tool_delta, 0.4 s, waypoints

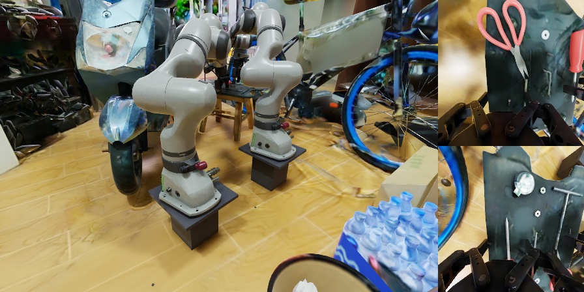R 121 384 1655, -10 97 -24, -40 -25 -88, 88. L 31 386 1476, 14 97 21, 49 -25 84, 88. Camera 727, 0 47 88, 100 0 0

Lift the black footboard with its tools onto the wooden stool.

R484498513495500499499 L510525511496500500500
